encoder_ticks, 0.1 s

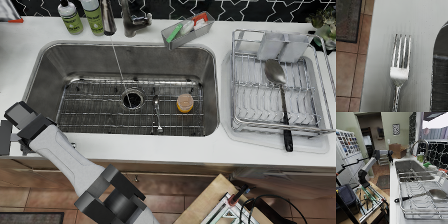R joints 8 152 142 -51 -11 -42, 585 90 265, 42 26 -87, 76 -62 19, 7. Camera 150 0 1001, 33 -31 -89, -69 -73 0
2144,3782,3659,1465,1923,1566,7

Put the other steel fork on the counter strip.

2144,3773,3653,1471,1926,1568,0
